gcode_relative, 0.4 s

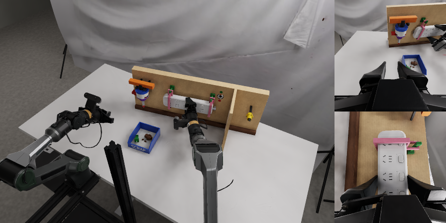R 537 81 135, 77 64 2, -2 -1 100, 72. L 225 332 212, 81 11 -58, 13 -99 -1, 31. Camera -314 -331 1018, 60 38 -70, 53 -85 0

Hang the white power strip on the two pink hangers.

T1 G91 G1 X1.3 Y-7.2 Z-0.8 A0.0 B0.0 C0.0 S30.6
T2 G91 G1 X0.0 Y0.0 Z0.0 A0.0 B0.0 C0.0 S31.7
